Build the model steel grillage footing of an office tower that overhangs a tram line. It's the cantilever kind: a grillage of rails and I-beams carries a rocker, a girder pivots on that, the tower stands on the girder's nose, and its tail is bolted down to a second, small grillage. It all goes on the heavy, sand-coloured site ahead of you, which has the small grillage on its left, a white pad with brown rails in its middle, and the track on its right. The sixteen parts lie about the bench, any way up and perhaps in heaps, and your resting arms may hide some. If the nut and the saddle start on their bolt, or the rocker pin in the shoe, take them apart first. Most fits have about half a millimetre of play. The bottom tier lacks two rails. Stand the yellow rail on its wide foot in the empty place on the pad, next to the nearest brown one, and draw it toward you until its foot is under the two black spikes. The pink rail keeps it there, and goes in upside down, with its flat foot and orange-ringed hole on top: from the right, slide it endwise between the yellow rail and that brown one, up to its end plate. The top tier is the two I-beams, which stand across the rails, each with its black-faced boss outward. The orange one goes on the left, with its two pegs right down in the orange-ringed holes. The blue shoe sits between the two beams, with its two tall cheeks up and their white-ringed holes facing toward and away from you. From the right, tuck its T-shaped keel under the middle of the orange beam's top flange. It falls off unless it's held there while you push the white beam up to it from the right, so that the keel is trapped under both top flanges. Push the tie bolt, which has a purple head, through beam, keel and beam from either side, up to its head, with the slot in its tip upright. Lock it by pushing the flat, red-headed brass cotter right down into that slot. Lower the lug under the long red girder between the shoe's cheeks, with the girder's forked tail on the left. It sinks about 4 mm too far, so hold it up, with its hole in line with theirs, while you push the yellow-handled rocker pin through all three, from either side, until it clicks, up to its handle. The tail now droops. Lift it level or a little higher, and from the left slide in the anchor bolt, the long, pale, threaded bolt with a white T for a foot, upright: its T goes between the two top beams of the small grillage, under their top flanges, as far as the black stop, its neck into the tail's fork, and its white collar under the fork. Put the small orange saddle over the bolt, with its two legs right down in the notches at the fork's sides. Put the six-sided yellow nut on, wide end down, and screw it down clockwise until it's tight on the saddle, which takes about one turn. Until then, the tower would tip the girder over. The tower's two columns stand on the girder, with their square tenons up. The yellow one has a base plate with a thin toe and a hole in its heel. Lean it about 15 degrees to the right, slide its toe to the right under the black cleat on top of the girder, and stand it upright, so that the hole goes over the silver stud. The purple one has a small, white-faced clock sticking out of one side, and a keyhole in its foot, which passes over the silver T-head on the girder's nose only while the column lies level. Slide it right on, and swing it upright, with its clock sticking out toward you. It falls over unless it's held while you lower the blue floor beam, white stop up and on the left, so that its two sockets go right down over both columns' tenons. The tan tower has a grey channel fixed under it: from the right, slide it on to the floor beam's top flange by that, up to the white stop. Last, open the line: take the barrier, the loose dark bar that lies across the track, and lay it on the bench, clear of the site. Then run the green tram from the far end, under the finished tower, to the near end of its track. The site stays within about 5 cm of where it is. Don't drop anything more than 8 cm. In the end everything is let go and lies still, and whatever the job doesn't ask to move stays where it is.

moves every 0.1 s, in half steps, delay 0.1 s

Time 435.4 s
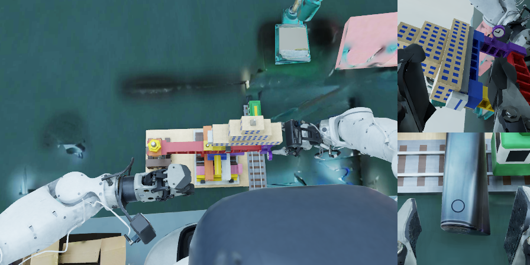C575 R550753313413550499498500600067e604652275 L495686274599491509512593464043e387645223

R492504499
R492504501
R494502499
hold
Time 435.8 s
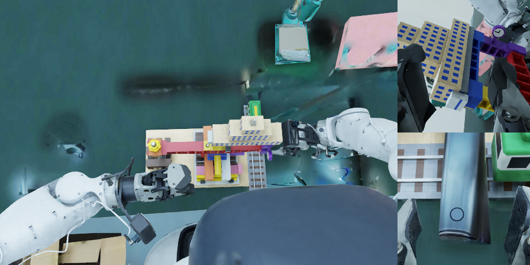C575 R549754313413550499498500600067e603652275 L495686274599491509512593464043e387645223

R500500500500500500460
R500500500500500500460
R500500500500500500460
R500500500500500500466
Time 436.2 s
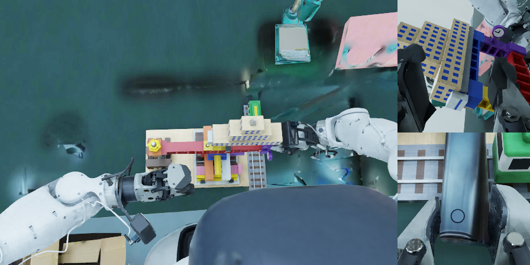C575 R549754313413550499498500600030e603653275 L495686274599491509512593464043e387645223

R500500500500500500471
R500500500500500500471
R500500500500500500471
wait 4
R518496500
R536492502
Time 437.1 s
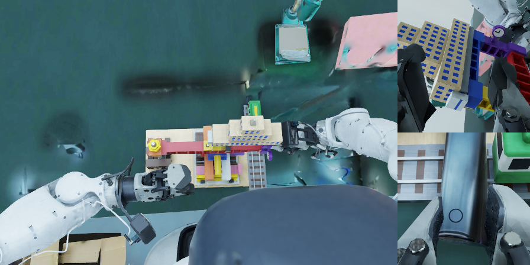C575 R549754313413550498498500600030e604652275 L495686274599491509512593464043e387645223

R560490504
R570488503
R574490500498508498490
R575490496498516498490
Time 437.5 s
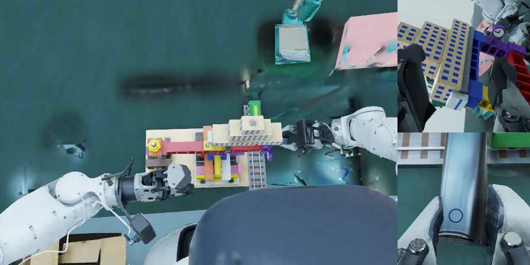C575 R560751314413550499499500600030e608652273 L495686274599491509512593464043e387645223

R567490495500518500490e553484471
R567490495500522500490e556486466
R567488495500526504490
R563490493500524502490
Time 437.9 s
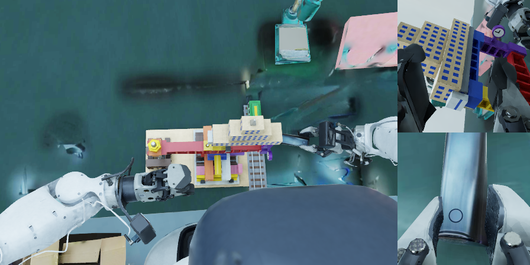C575 R577749313414550514516500599030e619648267 L495686274599491509512593464043e387645223

R563490493502524502490
R567488493502524502490
R565492493500524502490
R561494492500524502490
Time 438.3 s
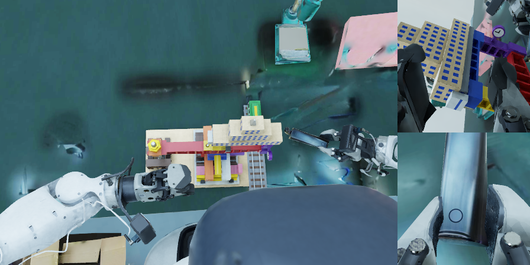C575 R590747312417549529533499594030e626646260 L495686274599491509512593464043e387645223

R557498492500522500490
R551500491498518500490e528500465
R537500492498514502490e521502470
R524508497500510502490
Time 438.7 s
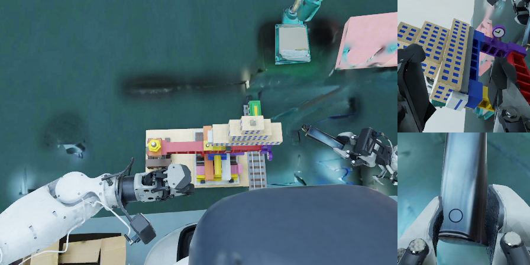C575 R599747311422549538544500590030e631646255 L495686274599491509512593464043e387645223

R514518497
R510520499500502500490
R508516499
R508514497500502500490
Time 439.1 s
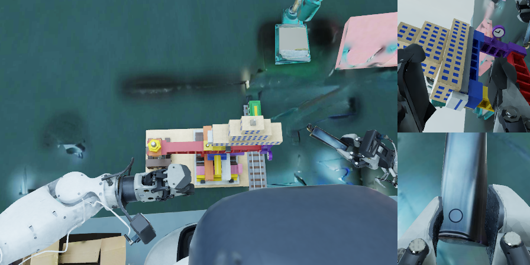C575 R602750310423548541547500588030e630649254 L495686274599491509512593464043e387645223

R508512499
R508512499500504500490
R506512501
R504508498
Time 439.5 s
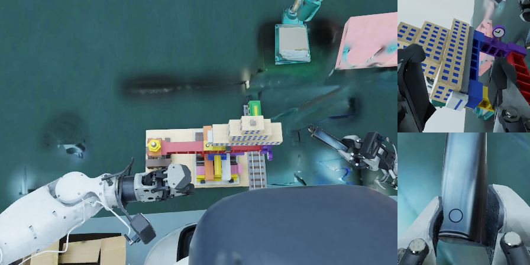C575 R604753310424548543549500587030e629651254 L495686274599491509512593464043e387645223

hold
hold
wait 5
R500502500
R500506500
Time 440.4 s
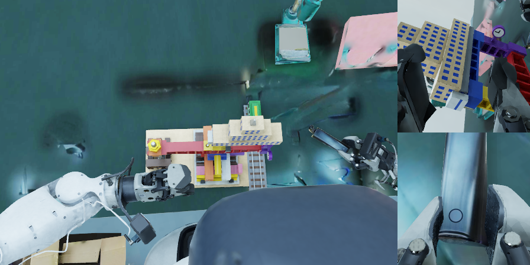C575 R604753310424548543549500587030e629652254 L495686274599491509512593464043e387645223

R500508500
R500506500
hold
hold
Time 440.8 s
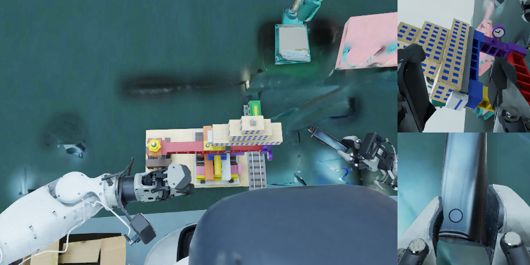C575 R604754310424548543549500587030e628653254 L495686274599491509512593464043e387645223

hold
R500502498500500500530
R500502498500500500530
R500502498500500500524
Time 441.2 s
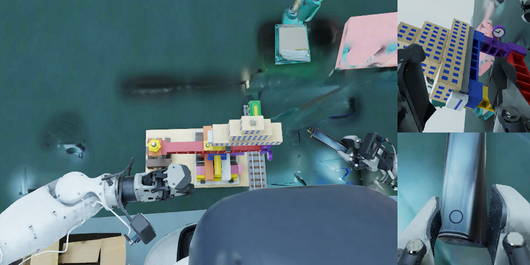C575 R604754310424548543549500587053e628654254 L495686274599491509512593464043e387645223

R500502500500500500507
hold
hold
hold
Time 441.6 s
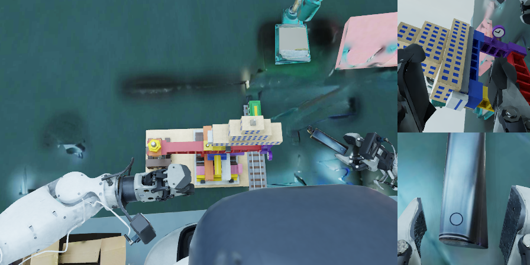C575 R604754310424547544549500587059e628653254 L495686274599491509512593464043e387645223

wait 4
R515492490
R530482481
R525470493494506501500
R505464507486514503500
R473470529485518505500
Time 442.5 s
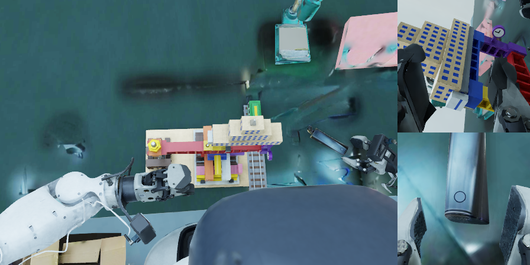C575 R608751308425550543552504585059e631650252 L495686274599491509512593464043e387645223

R449478545485518505500
R439484546485516505500
R439484548487516507500
R439486548485516506500e500492502
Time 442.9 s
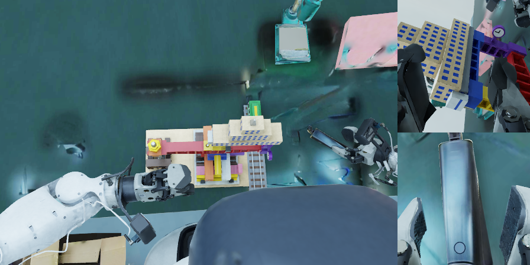C575 R599749315430555546563515576059e633643253 L495686274599491509512593464043e387645223

R435488547483516504500e498494504
R436484550485518506500
R437486548485516505500
R437488548485516505500
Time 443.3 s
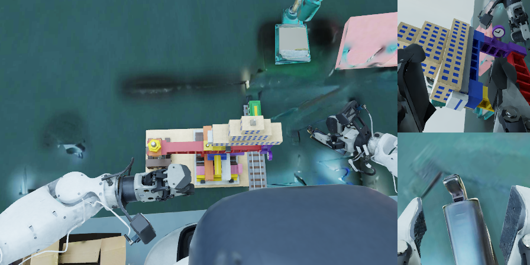C575 R586749325436560547572528563059e631642256 L495686274599491509512593464043e387645223

R435488547485516505500
R437488546485514505500
R437488548485514505500
R439490548486516503500e478508522
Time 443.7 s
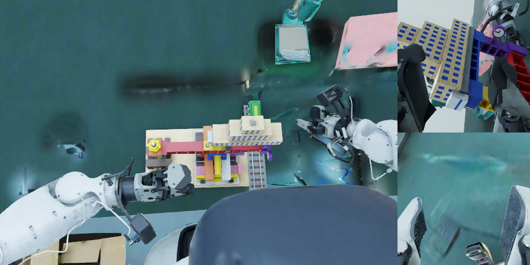C575 R574748334440565547578537550059e627641261 L495686274599491509512593464043e387645223

R437488548486516503500e478512522
R437490546483518504500
R439492546483516504500
R445494544485516505500
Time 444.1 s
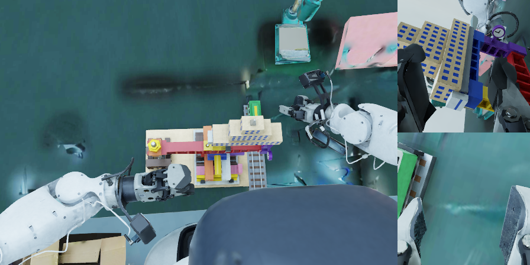C575 R563747341444569545583543536059e622643266 L495686274599491509512593464043e387645223

R454496539488514503500
R467496529492510501500
R475502526496506500500
R480508522
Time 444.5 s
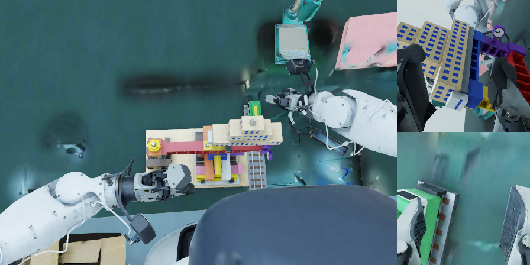C575 R554747348447572544584548525059e614645271 L495686274599491509512593464043e387645223

R482508518498504500500
R486508515
R488506515e490516501
R491504513500502500500e492514501
